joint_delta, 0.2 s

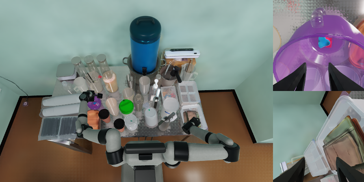R joints -84 88 -117 -126 -121 -47 -55, 254 -428 209, 51 -66 -56, -37 41 -83, 47. L joints -27 48 -15 -72 -39 -8 -73, 522 443 113, 13 5 -99, -99 3 -13, 34. Camera -102 27 1353, 49 0 -87, -3 -100 -2

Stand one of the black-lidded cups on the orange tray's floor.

R500500500500500500500501 L499555490431548533459499
